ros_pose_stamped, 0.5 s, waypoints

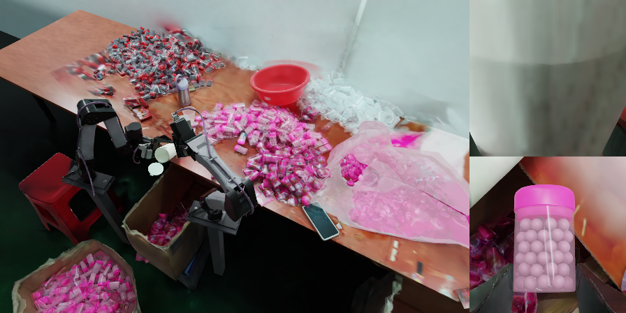R 147 -136 206, 56 50 -66, 63 -77 -5, 37. L 237 -17 66, 3 -100 -9, -60 5 -80, 63. Camera -550 -580 1155, 60 19 -78, 31 -95 0
right_pose: {position: {x: 0.1466, y: -0.1357, z: 0.2065}, orientation: {x: -0.861, y: -0.297, z: -0.380, w: 0.158}}
right_gripper: {position: 0.0366}
left_pose: {position: {x: 0.2367, y: -0.0168, z: 0.0658}, orientation: {x: 0.245, y: -0.695, z: 0.645, w: 0.204}}
left_gripper: {position: 0.0629}

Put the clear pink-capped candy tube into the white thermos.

right_pose: {position: {x: 0.1067, y: -0.0854, z: 0.2536}, orientation: {x: -0.928, y: -0.137, z: -0.337, w: 0.082}}
right_gripper: {position: 0.0303}
left_pose: {position: {x: 0.2368, y: -0.0167, z: 0.0658}, orientation: {x: 0.245, y: -0.695, z: 0.645, w: 0.204}}
left_gripper: {position: 0.0222}
